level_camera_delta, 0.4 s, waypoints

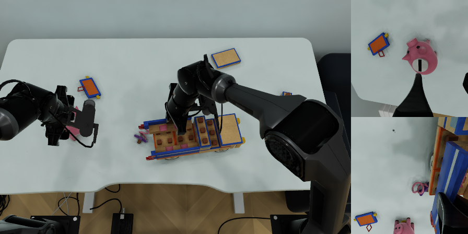R -8 716 308, -27 96 -4, 15 1 -99, 6. L -280 666 283, -6 97 25, -8 24 -97, 58. Camera 854, 1 92 40, 100 -1 0

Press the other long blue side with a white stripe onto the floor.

R506512502500498499494 L500500500500500500501
